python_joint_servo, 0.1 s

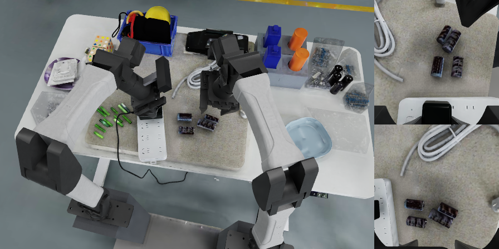R joints 29 110 114 -76 -7 18, 317 -28 161, 21 26 -94, 25 -95 -21, 57. L joints -8 90 82 -67 30 57, 302 152 128, 16 -53 -83, -94 -35 4, 41. Camera -59 -45 873, 41 10 -91, 23 -97 0
right.servo_j([0.513, 1.918, 1.997, -1.332, -0.125, 0.311])
right.gripper.move(0.057)
left.servo_j([-0.146, 1.575, 1.438, -1.164, 0.526, 0.988])
left.gripper.move(0.041)

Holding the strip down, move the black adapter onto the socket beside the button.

right.servo_j([0.478, 1.828, 1.943, -1.304, -0.043, 0.271])
right.gripper.move(0.062)
left.servo_j([-0.137, 1.588, 1.409, -1.106, 0.526, 1.009])
left.gripper.move(0.000)
